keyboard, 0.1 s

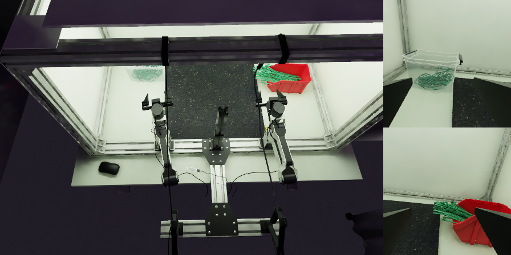R 425 1193 833, -1 9 100, 99 -12 2, 88. L -197 1187 814, -17 11 98, 98 -4 17, 88. Camera 1389, 0 89 46, 100 0 0

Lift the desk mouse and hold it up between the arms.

R> a7 f1 k1 q1 L> a13 f2 s3 k3 q2 l1
